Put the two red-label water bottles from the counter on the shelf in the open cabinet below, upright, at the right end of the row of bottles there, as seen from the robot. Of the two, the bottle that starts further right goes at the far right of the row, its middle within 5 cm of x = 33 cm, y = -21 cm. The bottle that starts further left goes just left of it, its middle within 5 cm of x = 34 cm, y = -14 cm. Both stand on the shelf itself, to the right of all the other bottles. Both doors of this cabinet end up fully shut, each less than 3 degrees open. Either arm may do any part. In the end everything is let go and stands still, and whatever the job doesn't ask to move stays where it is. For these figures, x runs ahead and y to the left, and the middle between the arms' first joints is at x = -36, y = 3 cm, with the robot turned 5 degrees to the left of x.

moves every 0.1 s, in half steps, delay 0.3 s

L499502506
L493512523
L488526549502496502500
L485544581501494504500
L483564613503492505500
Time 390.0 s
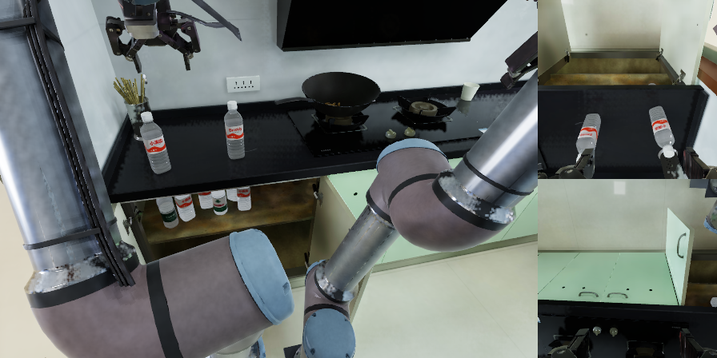C539 R619549381501586551402511484088 L449549399488588547402499478087

L490586641505490505500
L499608663507488506500
L513628676511486506500
L532648682513486507500
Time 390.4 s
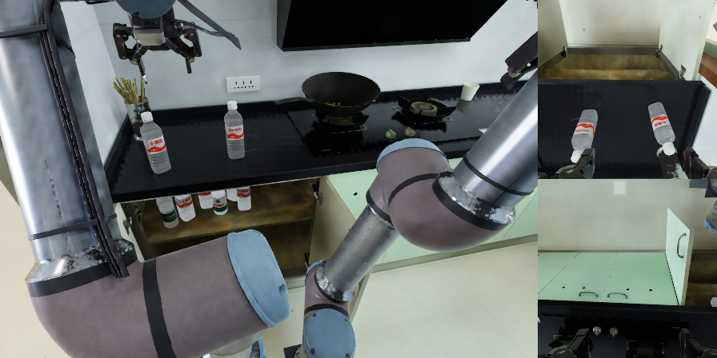C539 R619549381501586551402511484088 L447554407486587547403498476087

L551662680515486507500
L571674670517486508500
L587680653517486506500
L598682630520486504500
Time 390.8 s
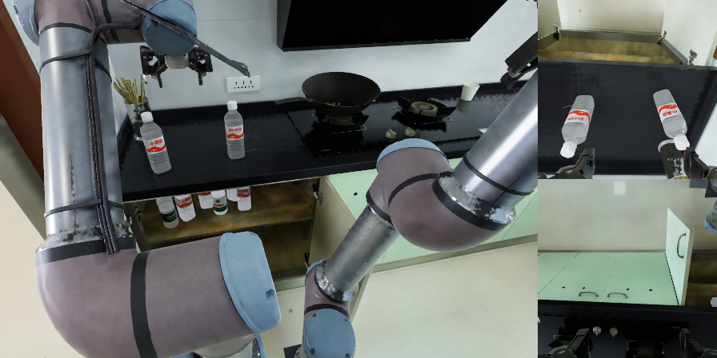C539 R619549381501586551402511484088 L448568428482585550405496471087

L603674607520486502500
L602662582518488500500
L594642560516490499500
L579618543515492499500
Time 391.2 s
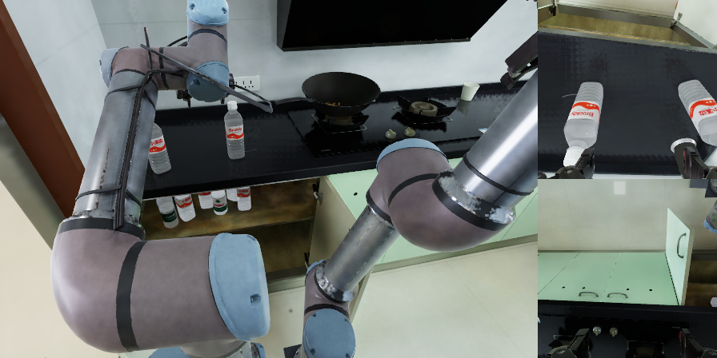C539 R619549381501586551402511484088 L458592449476580555407497464087

L560588527510494500500
L540558516508496500500
L523534509
L513518505
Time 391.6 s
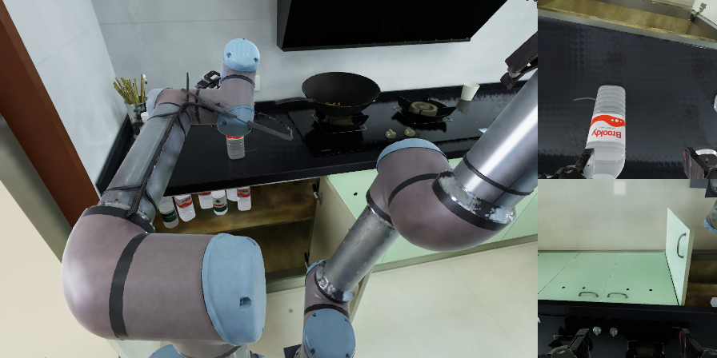C539 R619549381501586551402511484088 L468607455474577559408499460087

L506510501
L504504501
hold
hold
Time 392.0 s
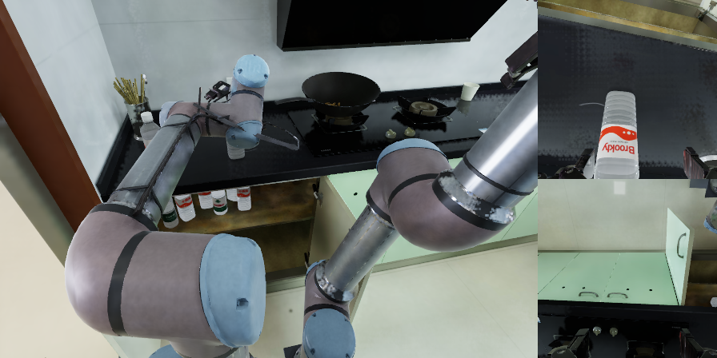C539 R619549381501586551402511484088 L472612457473575560409500459087

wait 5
L498508508509504504500
L499516516519506508500
L498522520523508509500
L499526524530510512500
L501528527534512513500
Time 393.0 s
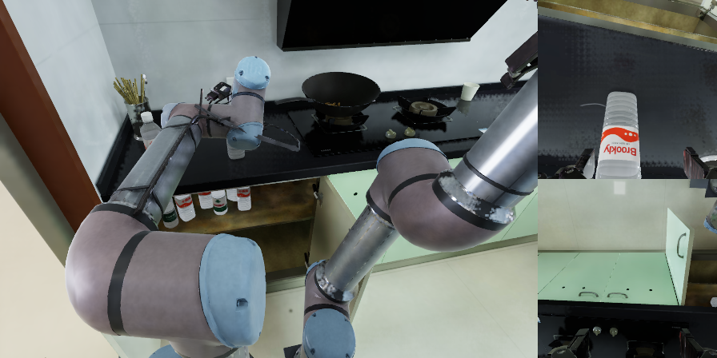C539 R619549381501586551402511484088 L472613457473574561409500459087

L501526525533512511500
L501528525534514513500
L501532527536514514500
L499532524532512513500
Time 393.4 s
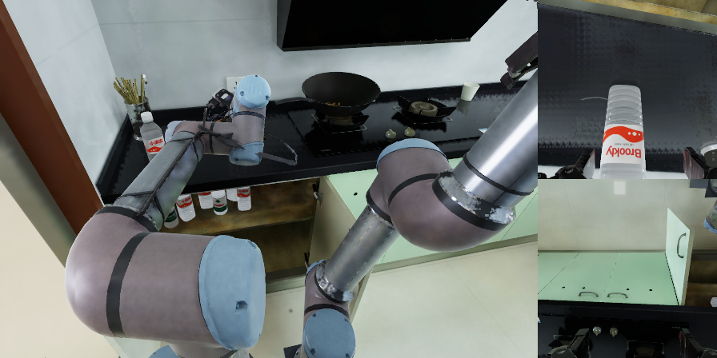C539 R619549381501586551402511484088 L472616461473564572407501464087

L499532526534512513500
L499534526536514512500
L499530524533512511500
L496524528531510510500
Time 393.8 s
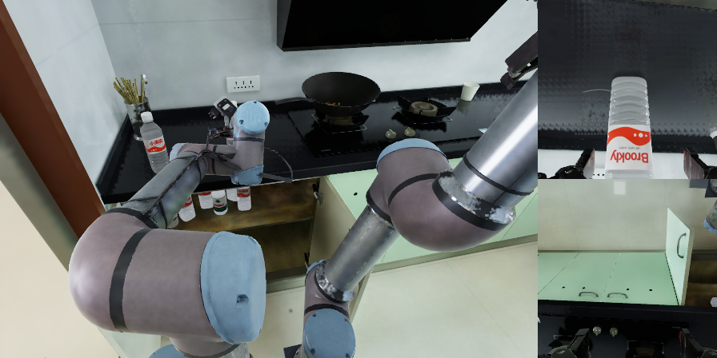C539 R619549381501586551402511484088 L472619464474553581405500469087

L493518533529506510500
L490512539529504508500
L489510543527502508500
L491508535521500506500
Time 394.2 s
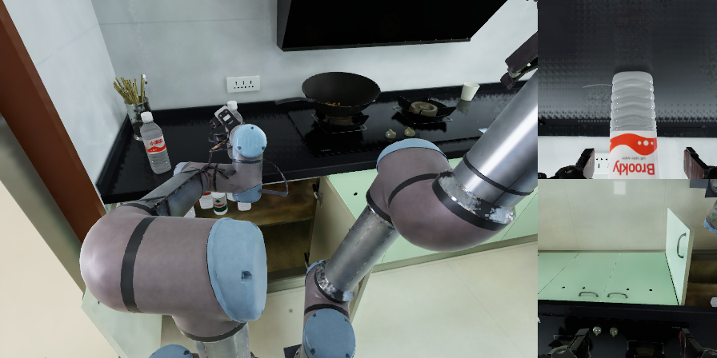C539 R619549381501586551402511484088 L472622467476540588404500473087

L491506535521500506500
L489506534521500506500
L489504534522500504500
L489504534522500504500
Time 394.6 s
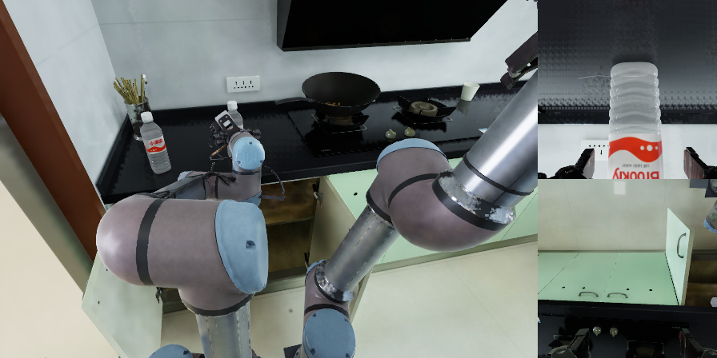C539 R619549381501586551402511484088 L471623472476529592403500475087

L491502533520500504500
L492502529518500504500
L494502521512500502460
L495500513508500502460
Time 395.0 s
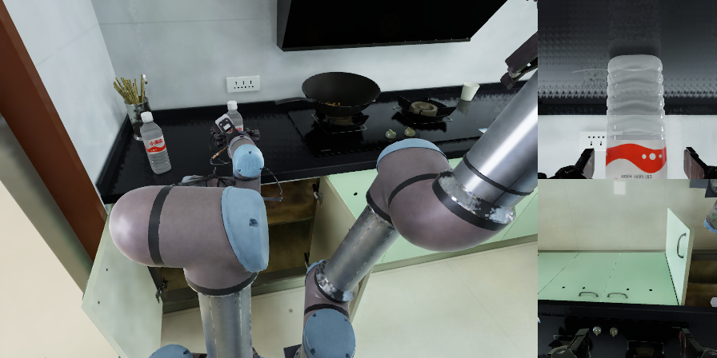C539 R619549381501586551402511484088 L470624476475521595403500474087

L496500507504500501460
hold
L500500502502500500460
L500500500502500500460
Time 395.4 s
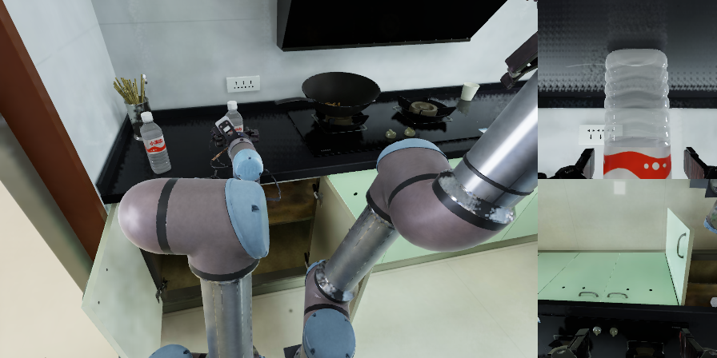C539 R619549381501586551402511484088 L469624479475515596403500474082

L500488500500500500460
L500476498500500500460
L500464498500500500460
L500452498
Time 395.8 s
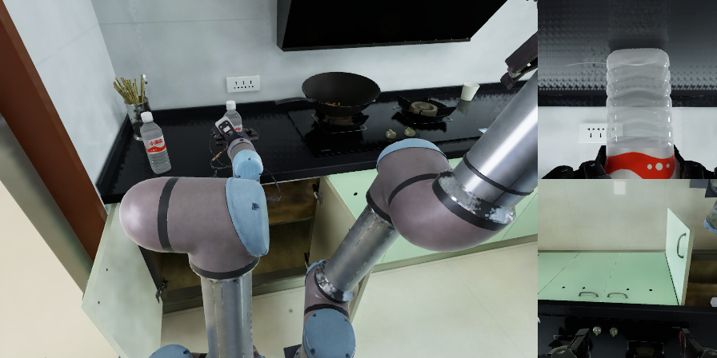C539 R619549381501586551402511484088 L469624479475514596403500475060

L500450498
L500460498
L500472498
L501480496
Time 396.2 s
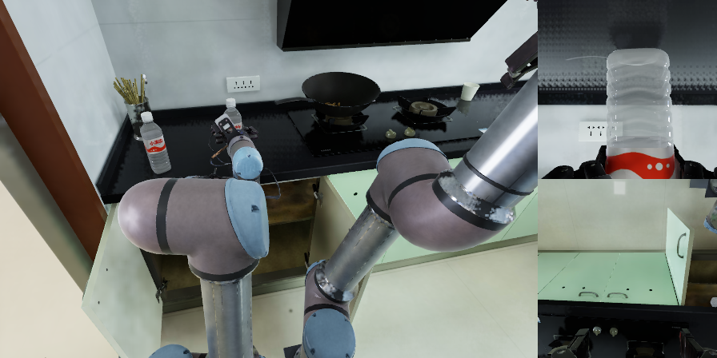C539 R619549381501586551402511484088 L469622480475515596403500475059

L501486496
L501490496
L501492496
L500492498
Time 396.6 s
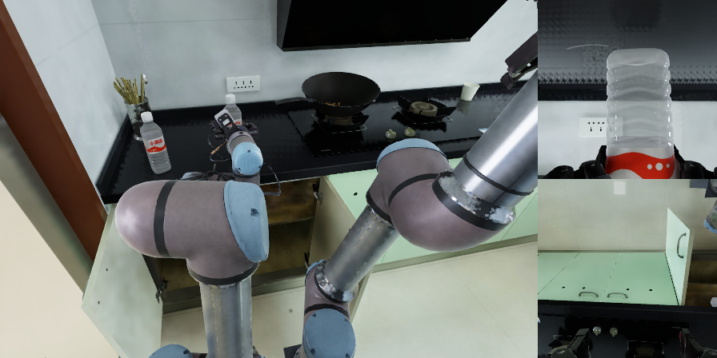C539 R619549381501586551402511484088 L469619480475515596403500475059

L500494498
hold
hold
hold
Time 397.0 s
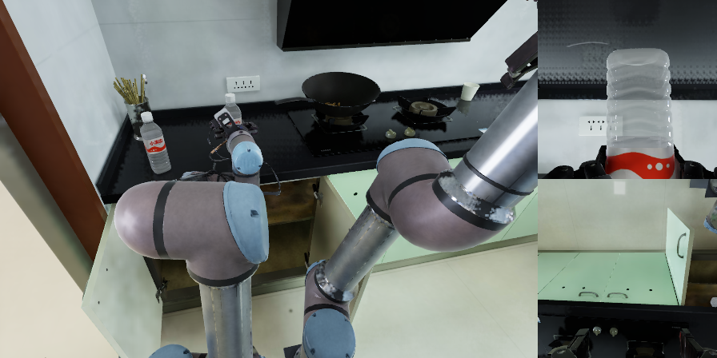C539 R619549381501586551402511484088 L469618479475514596403500475059

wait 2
L539502479500508500490
L633502421500528500490
L742504335500554500490
L724504344500550500490
L673502372500540500490
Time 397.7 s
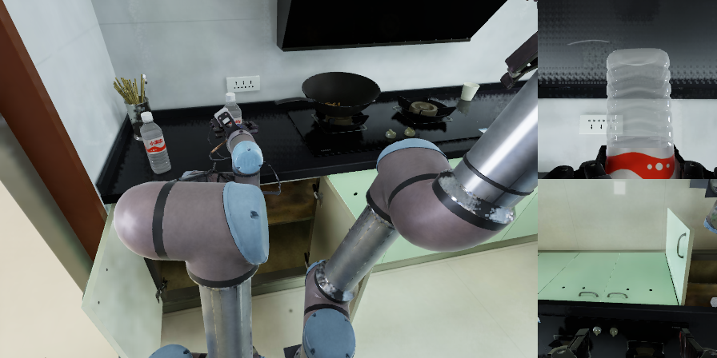C539 R619549381501586551402511484088 L470617478476514596403500475059

L702510323500552500490
L651508361500540500490
L684514309500552500490
L637512348500540500490
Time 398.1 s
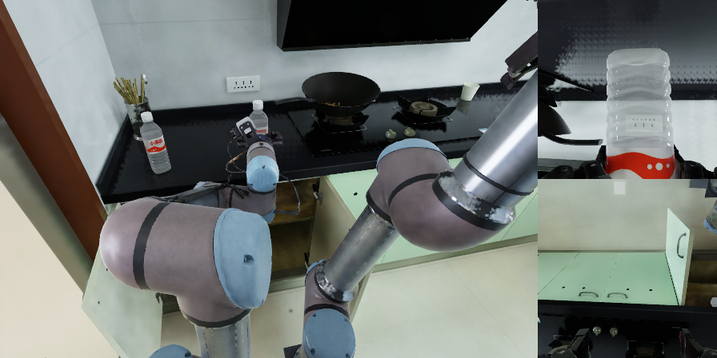C539 R619549381501586551402511484088 L497617460496514599400500496059

L624514354500538500490
L582512398500526500490
L552508433500516500490
L528506463500508500490
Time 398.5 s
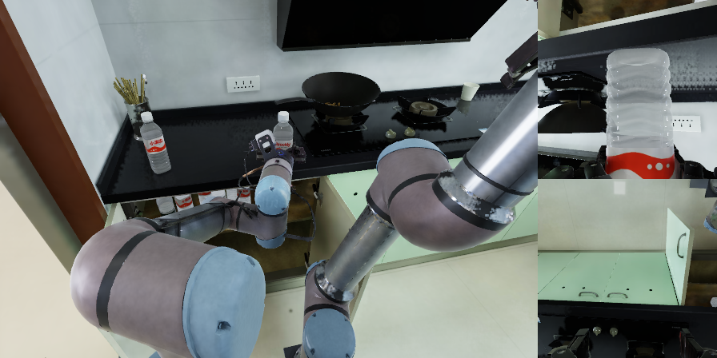C539 R619549381501586551402511484088 L515618443513514598401500513059

L514504480
L506502491
L503502495
hold
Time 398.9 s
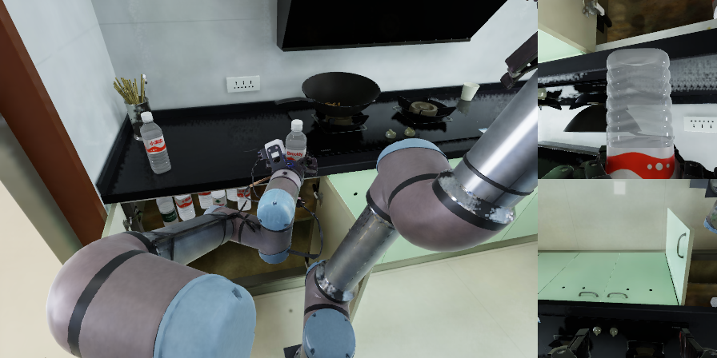C539 R619549381501586551402511484088 L523619433521514597402500521059

hold
hold
hold
hold
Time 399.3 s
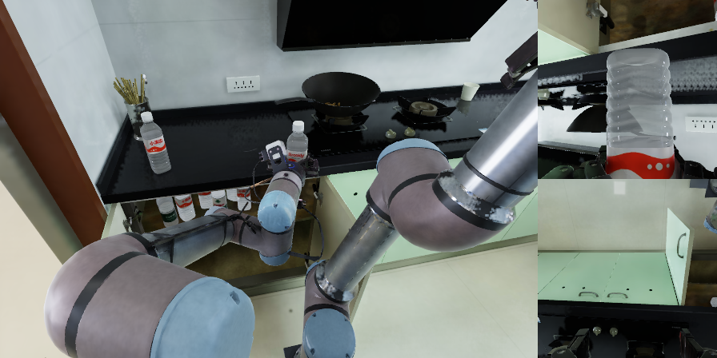C539 R619549381501586551402511484088 L523619432521514597402500522059

L499508506
L501528515500504500490
L505562526
L506604538500510500490
L508642542500512502490
L506676542500516502490
L501702535500518502490
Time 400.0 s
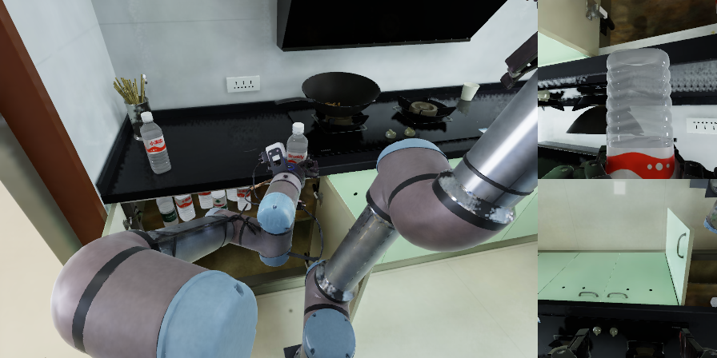C539 R619549381501586551402511484088 L524622433522514596403500522059

L496718520498520500490
L489724502498520500490
L486720481498520500490
L481708461500520500490
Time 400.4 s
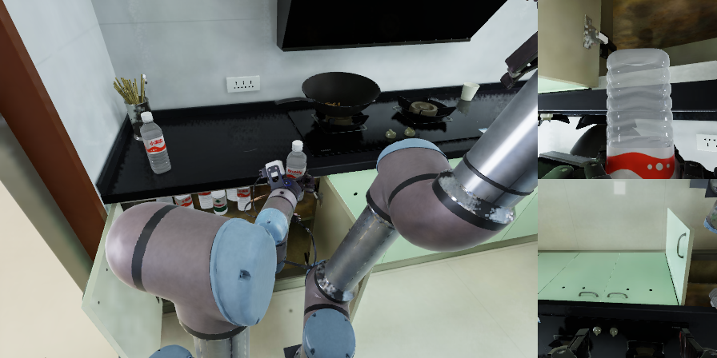C539 R619549381501586551402511484088 L524642438528514595404500528059

L481688445500520500490
L483664435500518500490
L485636434500516500490
L488606438500514500490
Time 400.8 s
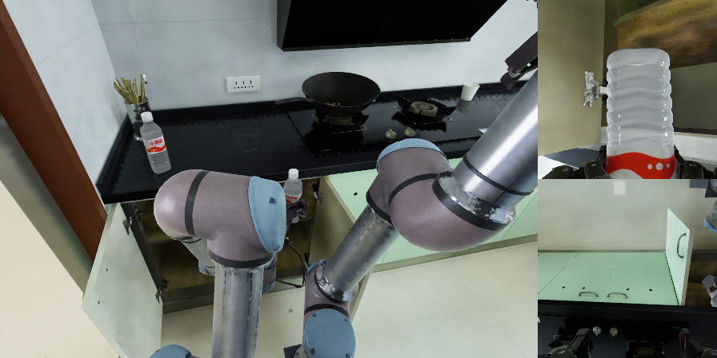C539 R619549381501586551402511484088 L523668437536514592407500536059

L492576451500510500490
L494548468500506500490
L496528481
L498516489
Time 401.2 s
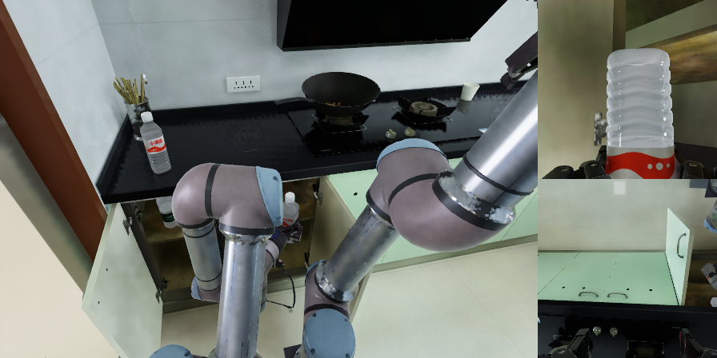C539 R619549381501586551402511484088 L521685430542514590409500543059

L499508496
L500506498
L500504500
hold
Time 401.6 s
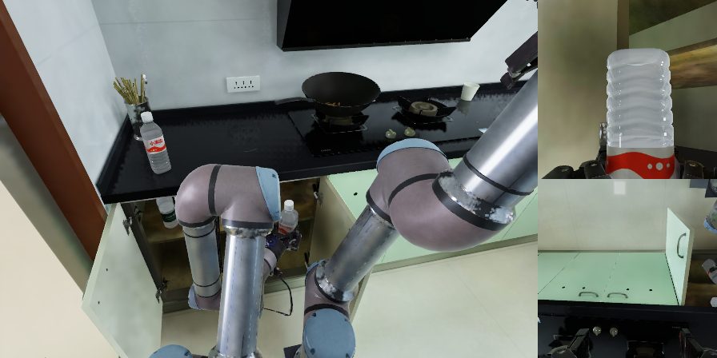C539 R619549381501586551402511484088 L521689427544514589410500544059

hold
hold
hold
hold
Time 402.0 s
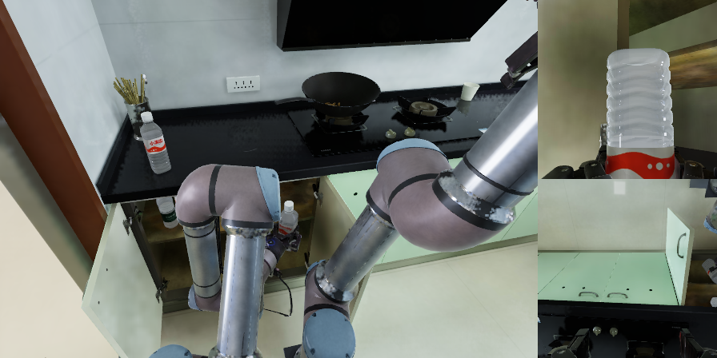C539 R619549381501586551402511484088 L521690427544514589410500544059

L500504510
L504512540
L509526584
L517540634500496500490
L524550683
L532556721500494500490
L539554747500494500490
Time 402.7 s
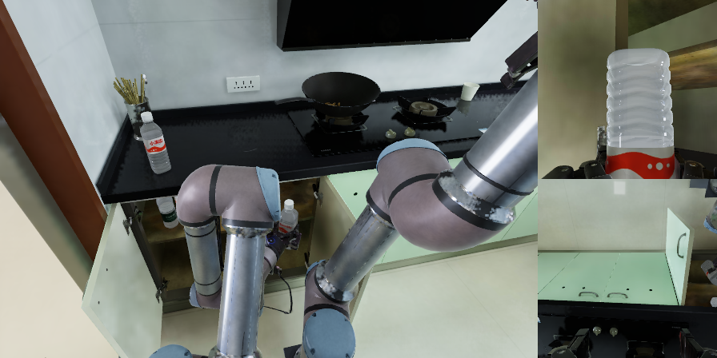C539 R619549381501586551402511484088 L521691431544514589410500544059

L534540695
L539534700500494500490
L541526700
L546522705500494500490
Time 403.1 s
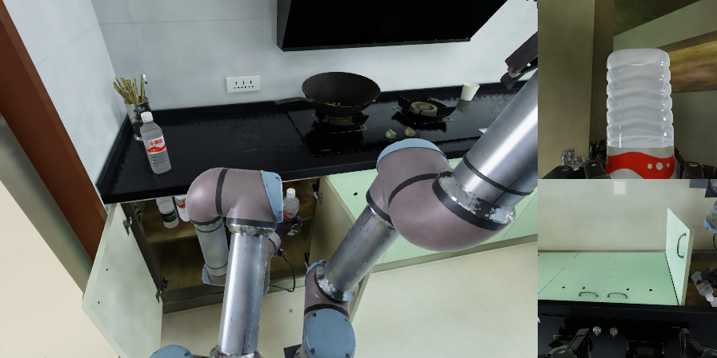C539 R619549381501586551402511484088 L525699459542514590409500542059

L545514697
L541508670500494500490
L533504629
L522500584
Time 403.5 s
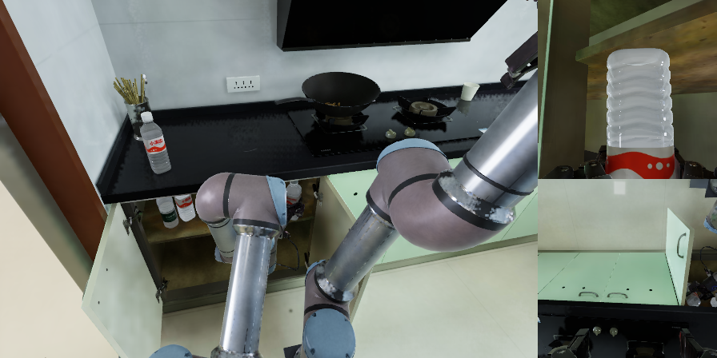C539 R619549381501586551402511484088 L529702480540514591409500540059

L515500548
L509500524
L506500511
L503500505
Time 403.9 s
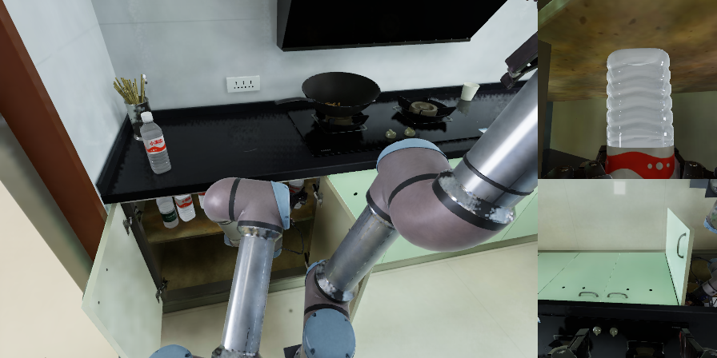C539 R619549381501586551402511484088 L533702497538514591408500539059

hold
hold
hold
hold
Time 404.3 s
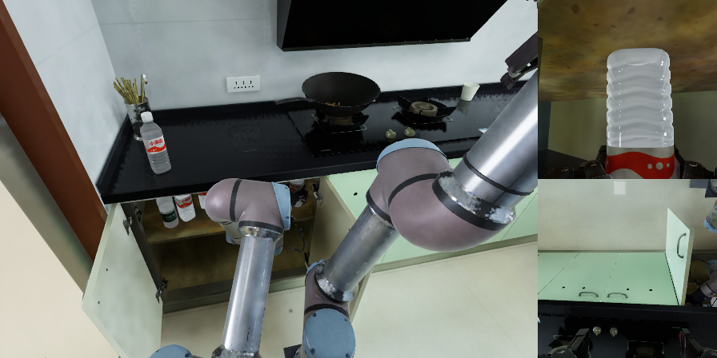C539 R619549381501586551402511484088 L533703499538514591408500538059

hold
L500504500
L500506500
L500506500
L500506500
L500504498
L500502498500500500528
L500500500500500500528
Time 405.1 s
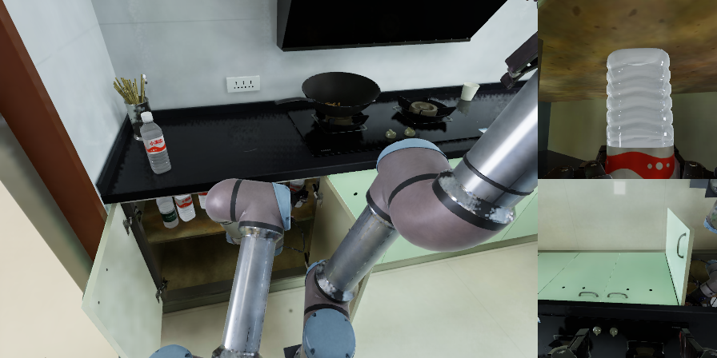C539 R619549381501586551402511484088 L534703499538514591408500538059

L500500500500500500528
L500500500500500500528
L500500500500500500527
L500500500500500500512
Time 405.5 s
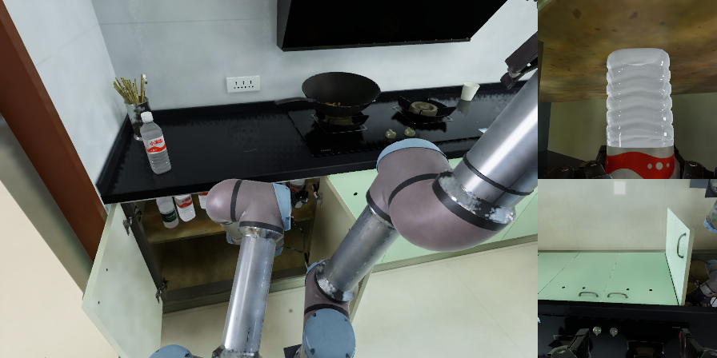C539 R619549381501586551402511484088 L534704499538514591408500538060

hold
hold
hold
hold
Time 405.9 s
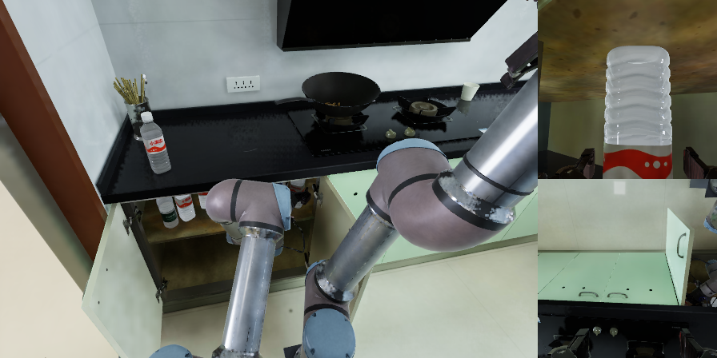C539 R619549381501586551402511484088 L534704499538514591408500538087

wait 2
L497498493
L491492474502498498500
L479482445504496499500
L464466409509492498500
L449450371513488497500
L434434333517486497500
L424420303519482496500
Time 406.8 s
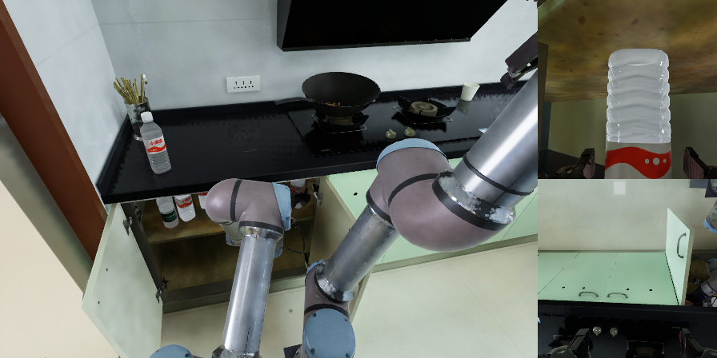C539 R619549381501586551402511484088 L533703496537514592407500538087

L415406276519482496500
L432424323515486495500
L431416310515486495500
L428410304517484495500
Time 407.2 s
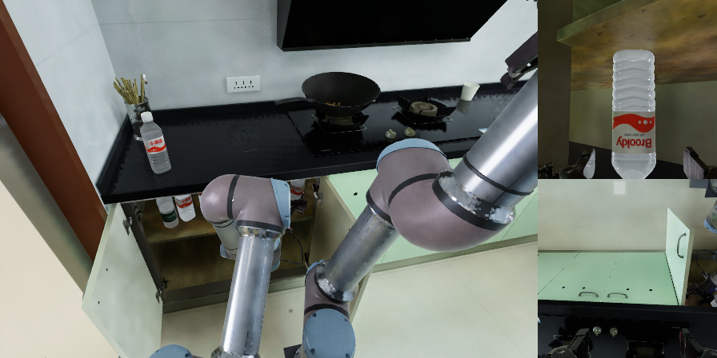C539 R619549381501586551402511484088 L526696478532507594405499532087

L421400288517484495500
L420396282518484493500
L426398293515484495500
L436412324513486495500
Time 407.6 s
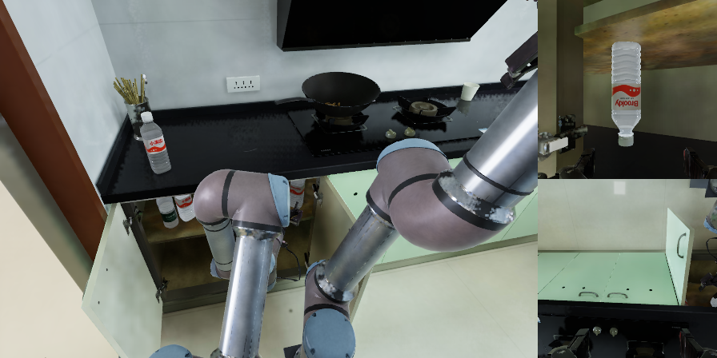C539 R619549381501586551402511484088 L517686455526500596404499526087

L452432366511490496500
L469454412507494497500
L482472449
L489484473
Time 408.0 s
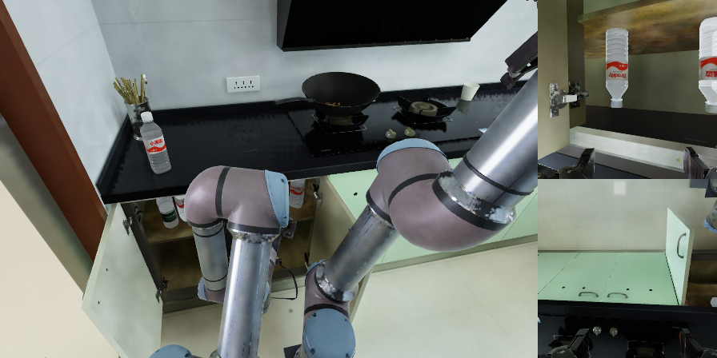C539 R619549381501586551402511484088 L508675430520493598402500520087

L495492487
L495496495
L498498498
hold
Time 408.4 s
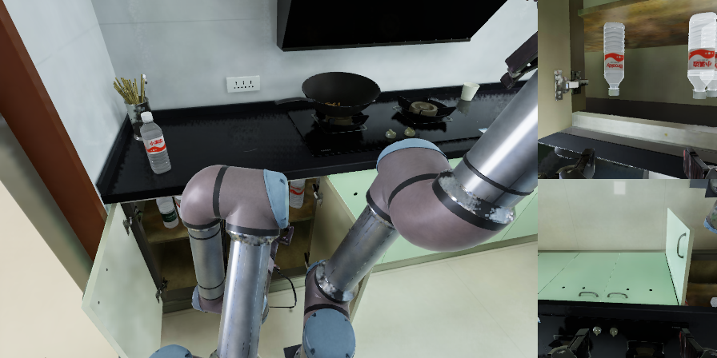C539 R619549381501586551402511484088 L505671422518491598402500518087

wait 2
L485492511500496500500
L444468533502484500500
L382434559502466500500
L308394579504448501500
L329406567502454500500
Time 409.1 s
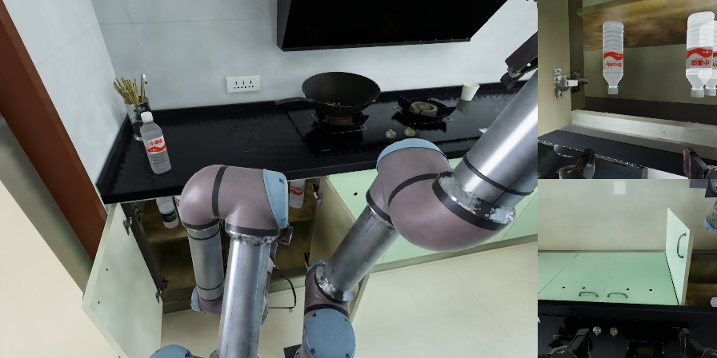C539 R619549381501586551402511484088 L504669422517491598401500517087

L281378561502442500500
L244358543504432501500
L288382528502444500500
L264368507504438501500
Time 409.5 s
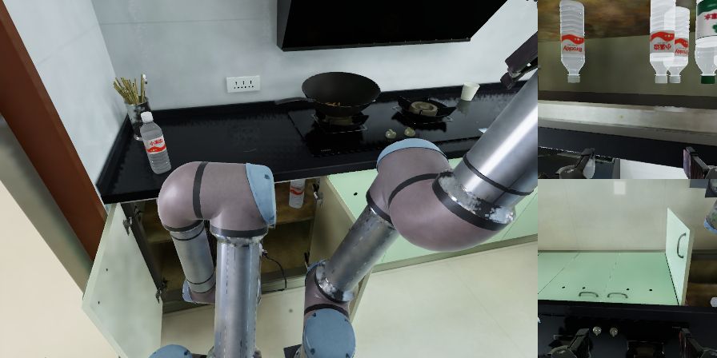C539 R619549381501586551402511484088 L484658430498489599400500498087

L265366482504438501500
L315394478502450500500
L328400465502454500500
L368422465502464500500
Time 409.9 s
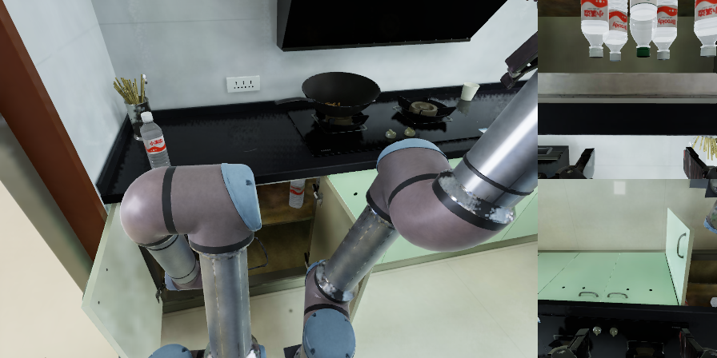C539 R619549381501586551402511484088 L460645434476488596403500476087

L410446473500474500500
L442466482500484500500
L469482490500492500500
L485492495
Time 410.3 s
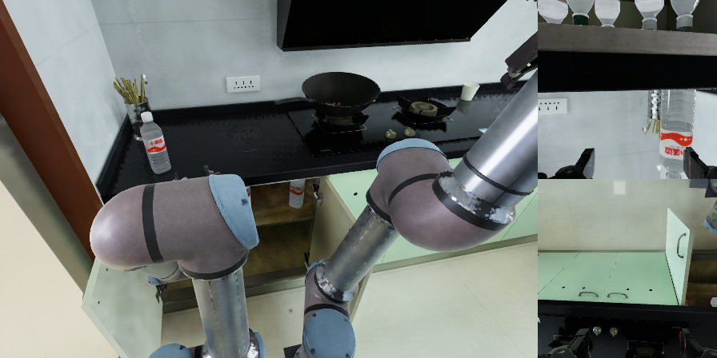C539 R619549381501586551402511484088 L438632430457487589410500457087

L492496498
hold
hold
hold
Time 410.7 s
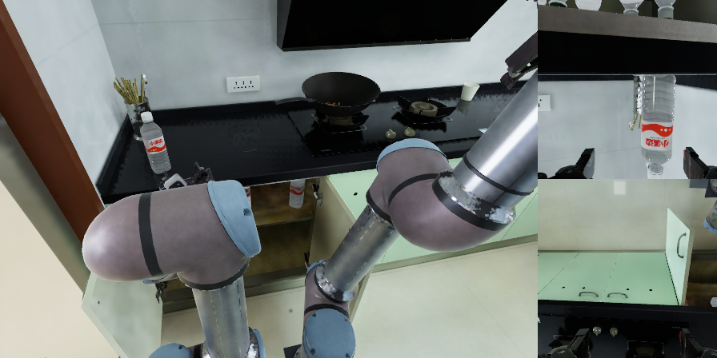C539 R619549381501586551402511484088 L433629429453487587412500452087

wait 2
L493498507498500500500
L483496515496500499500
L473494521495500497500
L466490526495500497500
L466490526493500496500
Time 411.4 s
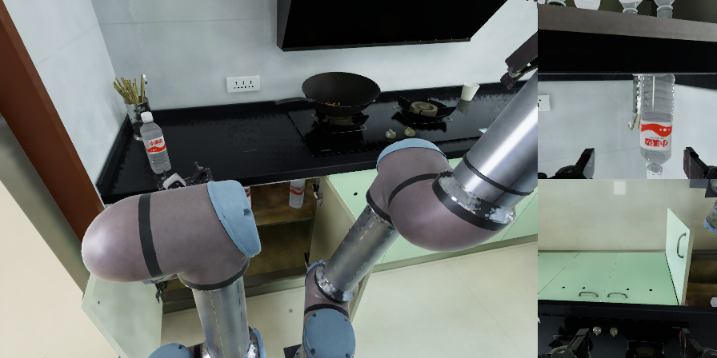C539 R619549381501586551402511484088 L432629429453487587412500452087

L464488525493500496500
L464488527493500496500
L462488527493500496500
L461488529493500496500
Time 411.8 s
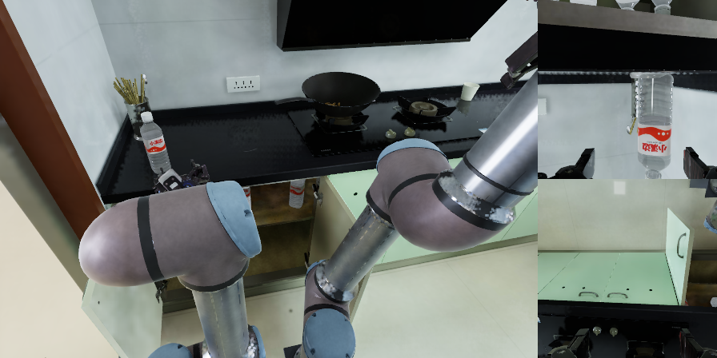C539 R619549381501586551402511484088 L428628432453491588412500452087

L464488527495500497500
L464488527495500497500
L462488527495500497500
L462488527493500496500
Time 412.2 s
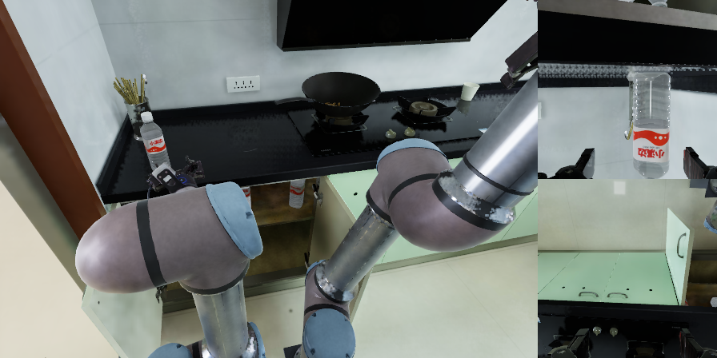C539 R619549381501586551402511484088 L424627435452495588412500452087

L462488527493498496500
L464488525493498496500
L464488527493500496500
L462488527493500496500
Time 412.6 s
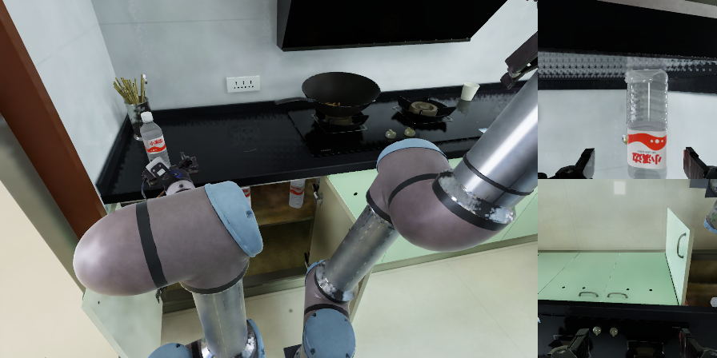C539 R619549381501586551402511484088 L419626439452498588412500452087

L462488527493500496500
L461488529493500496500
L464488527495500497500
L467492530493500496500
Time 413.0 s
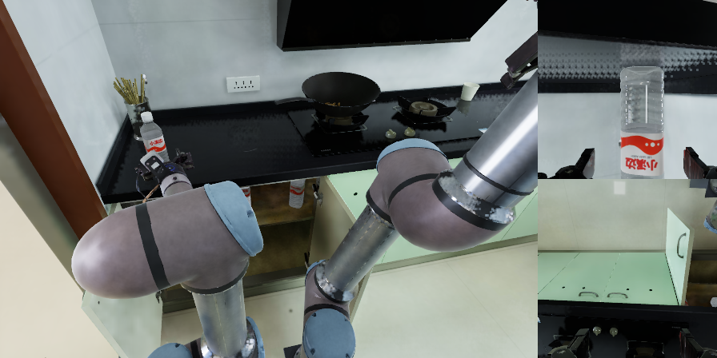C539 R619549381501586551402511484088 L416625441452501588412500452087

L470496535493500494500
L472502537491500494500
L473506541491500494500
L479506534493500496500
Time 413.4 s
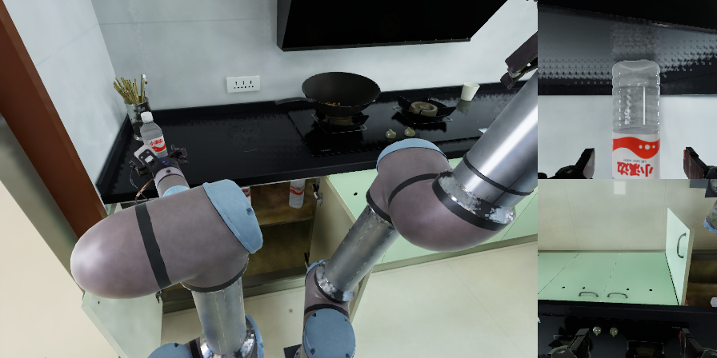C539 R619549381501586551402511484088 L411624445452505588412500452087

L481506535493500496500
L481506533493500496500
L481506533493500496500
L481506533493500496500
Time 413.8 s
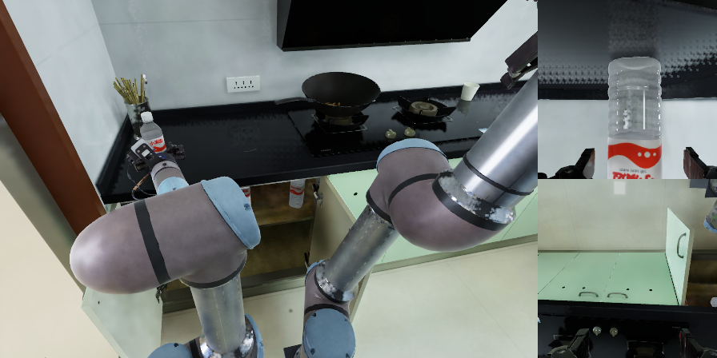C539 R619549381501586551402511484088 L408624449452508588412500452087

L483506531495500497500
L484506529495500497500
L489504522496500497460
L493502515496500499460
